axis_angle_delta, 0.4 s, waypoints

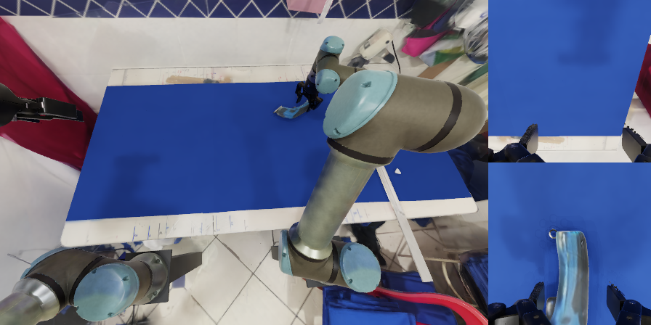R 688 -373 49, 0 0 -100, -85 -53 0, 68. L 371 381 411, 46 0 -89, 1 100 0, 88. Camera 79 -1 763, 40 -7 -91, -8 -100 4

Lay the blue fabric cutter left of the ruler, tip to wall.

right position: 0.0 0.0 -2.6; rotation: 0.27 0.90 0.34 0.2; gripper: 6.8
